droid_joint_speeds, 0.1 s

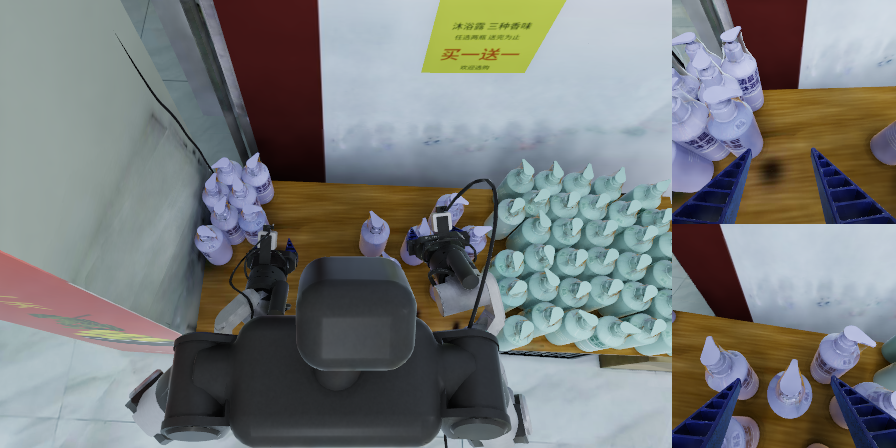R joints 11 -23 2 -140 -18 66 -83, 377 -241 293, 78 13 -61, 16 -99 0, 85. L joints 5 32 -39 -132 -26 62 38, 360 149 244, 83 -6 -56, -7 -100 0, 58. Camera -40 3 1474, 34 -1 -94, -1 -100 0

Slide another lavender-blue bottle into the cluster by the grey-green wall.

[0.24, 0.02, 0.03, 0.02, 0.03, -0.24, -0.07, 0.24, -0.32, 0.05, -0.17, 0.05, 0.41, -0.03, 0.28, 0.44]
